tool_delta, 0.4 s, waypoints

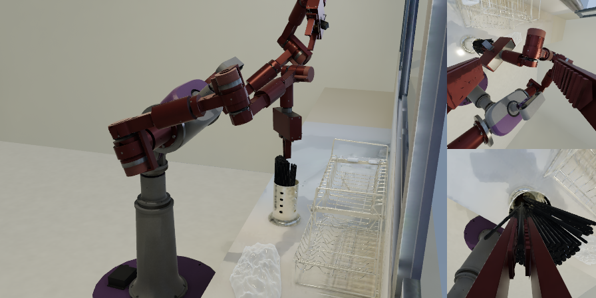R 229 675 1791, 5 100 -4, 27 -5 -96, 6. L 310 289 1934, -28 65 -71, -24 -76 -60, 71. Base. Camera 923, 0 34 94, 100 0 0

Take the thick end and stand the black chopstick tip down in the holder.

R500500505500500500499 L500500500500500500501 B500500500
